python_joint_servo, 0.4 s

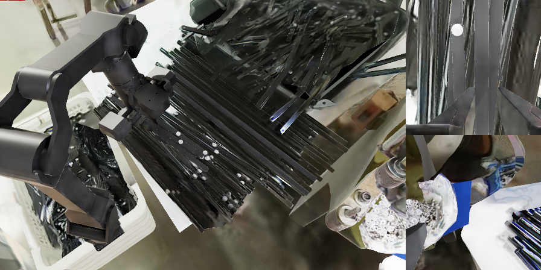R joints 1 70 74 -44 -1 0, 354 -226 276, 75 1 -66, 1 -100 -1, 86. L joints 40 91 66 -74 18 115, 213 340 93, 8 -35 -94, -96 -29 3, 14. Camera 98 11 713, 27 34 -90, 79 -61 0
right.servo_j([0.013, 1.228, 1.288, -0.776, -0.009, 0.007])
right.gripper.move(0.086)
left.servo_j([0.702, 1.596, 1.144, -1.294, 0.323, 2.000])
left.gripper.move(0.014)

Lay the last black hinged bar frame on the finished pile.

left.servo_j([0.702, 1.592, 1.143, -1.298, 0.322, 2.000])
left.gripper.move(0.028)
